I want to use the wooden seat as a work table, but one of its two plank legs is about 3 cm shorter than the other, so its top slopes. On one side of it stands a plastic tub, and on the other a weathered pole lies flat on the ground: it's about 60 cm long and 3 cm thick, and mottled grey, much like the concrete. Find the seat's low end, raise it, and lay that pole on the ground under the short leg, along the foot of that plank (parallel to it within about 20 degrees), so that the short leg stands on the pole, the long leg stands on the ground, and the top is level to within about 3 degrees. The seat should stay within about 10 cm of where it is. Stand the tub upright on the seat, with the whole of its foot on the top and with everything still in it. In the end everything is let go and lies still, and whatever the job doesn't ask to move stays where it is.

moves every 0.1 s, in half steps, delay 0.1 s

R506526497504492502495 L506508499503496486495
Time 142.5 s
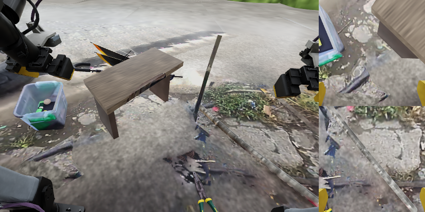C540 R600558340505589545599499490093 L428557355508589545599497489093

R510552495506482501495 L510516501505492469495
R511568493512474503490 L518520502508488455490
R508556497520468502490 L524508502514486449490
R505546506528464502493 L535498505519488444490
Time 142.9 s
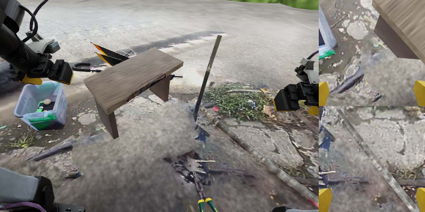C540 R603570338501591541600501494083 L427563355515589543599486494084

R503546510530460501500 L537494507521488442494
R503550512530460501500 L537494507521488442500
R503550512530458501500 L537494509521488442500
R503550512530458501500 L537492509523490442500
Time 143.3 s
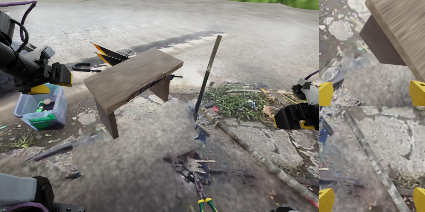C540 R605582335493588546600505507079 L429566354532581549593462502076

R503548512530458499500 L535490511523490440500
R501548510530458499500 L533488511523490440500
R501550510530458501500 L533486511523490442500
R503556510528458502500 L533484509523490442500
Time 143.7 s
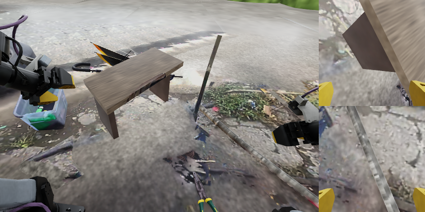C540 R607594334484585551597505522079 L431571355546568556579440508076

R503562510526458504500 L533482509523490442500
R503564508526458504500 L531480509523488442500
R503562506526460504500 L529480510523490442500
R501556506526462504500 L525476510523490446500
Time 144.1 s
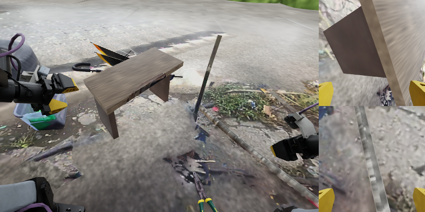C540 R610606333474581553593505537079 L434575355556552564560421512076

R499548506526466504500 L519472510524492452500
R497538506524470504500 L517468511522494458500
R493518507520478504500 L513464509519498470500
R489502507516484505500 L513468507519498468500
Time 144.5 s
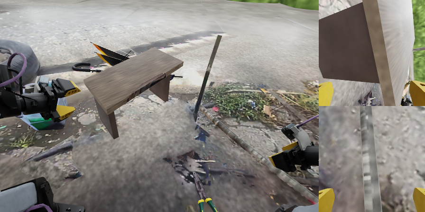C540 R612616332467577554587502550079 L436578356561536571540409512076

R484492505512490505500 L516476503521496460500
R482492502509494507500 L520484498520494456500
R484494501507496509500 L518476500520494458500
R482494502507496511500 L514460505523496464500
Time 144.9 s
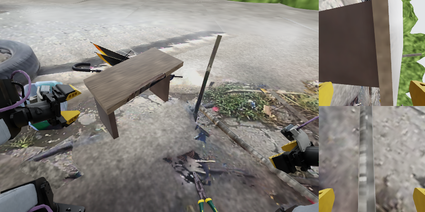C540 R613616333466576556585498553079 L437582356561523576522403512076

R484494499505498510500 L516458505525498468500
R488498497503500508500 L520464500523498468500
R490500495499500506500 L518468500523496468500
R494500497 L510466503520496478500
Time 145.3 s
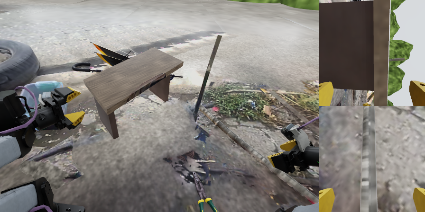C540 R611616333464573558584499555079 L438583356560509579503400508076

R496500496 L504462504517498488500
R496500496 L502460502516498497500
R498500496 L504468500514500501500
L504476500512500501500
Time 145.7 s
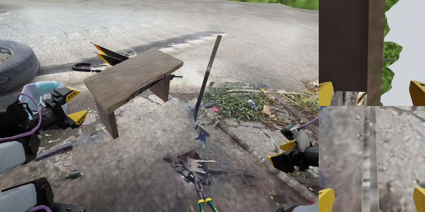C540 R611615333463573558584500555079 L438581356560501580495400505076

L504480498510500501500
L504486498508500501500
L502492498
hold
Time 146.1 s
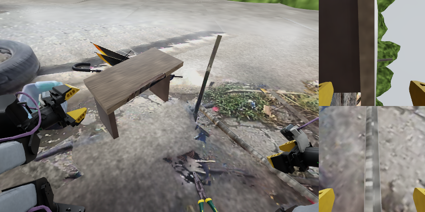C540 R610616333462573557584501555079 L439579356560498580495400501076

hold
hold
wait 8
R489522517500500500491
R477544532500500500491
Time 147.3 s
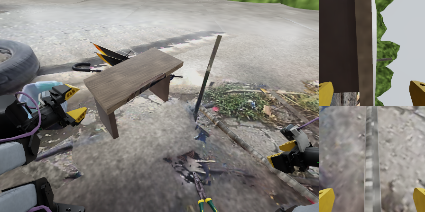C540 R610616333462573557584501554077 L439578356559497580496400500076

R473556538502500500495
R471564537
R483556536502506496500
R489546533503506494500
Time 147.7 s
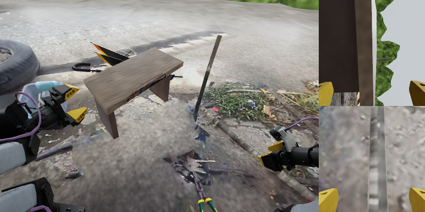C540 R605623337459573555583504556070 L439578356559497580496400500076

R491538531503506494500
R492534525504506496500
R494530521504504496500
R495524514
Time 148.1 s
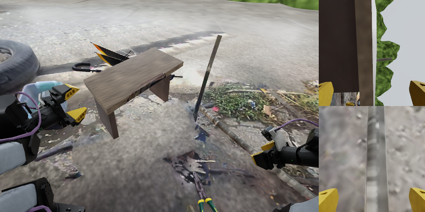C540 R603628341460573556583503556070 L439578356559497580496400500076

R493522513504504496485
R491522511502504498485
R489524511502502498492
R491524511
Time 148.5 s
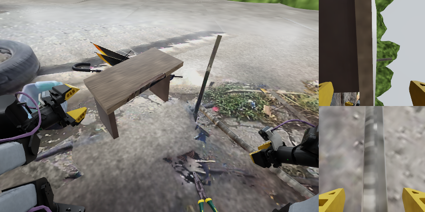C540 R603630343461573556583502555056 L439578356559497580496400500076

R493520509
R492516505
R494512503
R494512499
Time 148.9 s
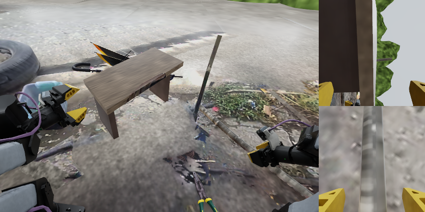C540 R602631344461573557583502555056 L439578356559498580496400500076

R494512499
R494512497
R496508498
R500504502
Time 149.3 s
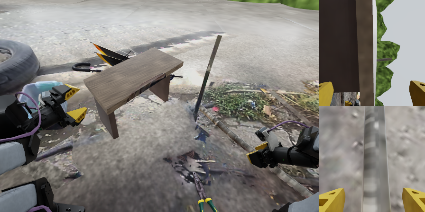C540 R602632344461573556584502555056 L439578356559498580496400500076

hold
hold
hold
hold
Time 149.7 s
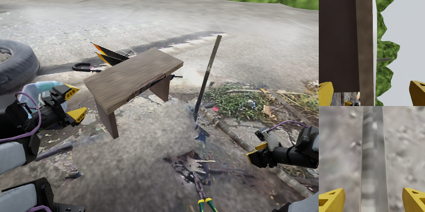C540 R602632345462573557584500554056 L439578356559498580496400500076

hold
R498504498
R498506498
R498506498498500500460
R500504500500500500460
R500502502500500500463
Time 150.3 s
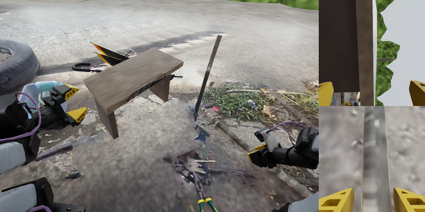C540 R602633344462573557584501554032 L439578356559498580496400500076

R498502500498500502473
R498500500498500502473
R500500500498500502473
R517482484498502502490 L505502508500500500495
R533462469498504502490 L509504515500502500495
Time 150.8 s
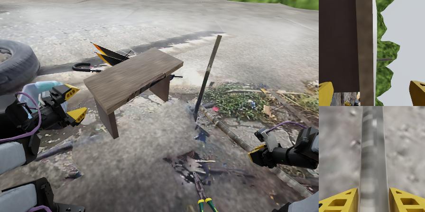C540 R602633344463573557584500554028 L439578356559498580496400500075

R546442456500504500490 L514506521502502498500
R543442462 L508500519
R541436458506498495490 L506492522508498499500
R538436452508494495490 L506486522510496499500
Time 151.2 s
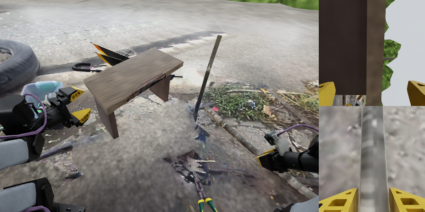C540 R608631338464575556587504550028 L441581358561499579495400503072

R541432440510492497490 L510490525510498497500
R534434455514492497490 L506490522508496497500
R508432449514486497490 L504486522508496497500
R487432441514482497490 L506484524510498497500
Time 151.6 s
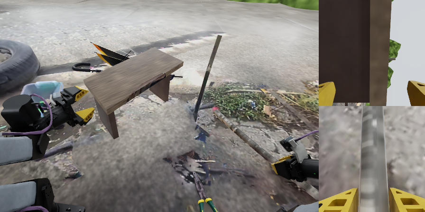C540 R615627329466576555588505548028 L443582361561499579495400502072

R478428428514482499490 L508488527508498495500
R454434438514484499490 L509484529507498493495
R425442450512482501490 L508472527511498493495
R400450461510480503490 L507466530514496495491
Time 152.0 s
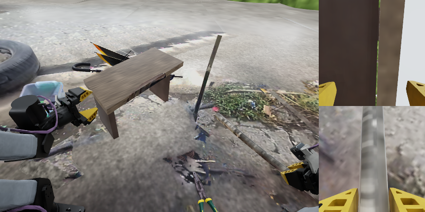C540 R614622318465576555585501552028 L446585363562499579494400504069

R409464468507484507490 L504464526514496495493
R406470486505486510490 L500462524514496495500
R404474504505488510490 L498462522512498497500
R391474512505490510490 L500466522512498497500
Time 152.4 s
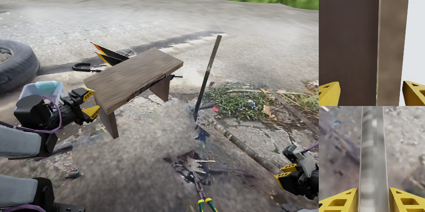C540 R603619315462576553580499559028 L447585365561497579493400502062

R419474511505498510490 L502468520510498497500
R434476526507506509490 L502472518508498497500
R437478542507508509490 L497472516508498497500
R426480555509506507490 L495472514508498497500
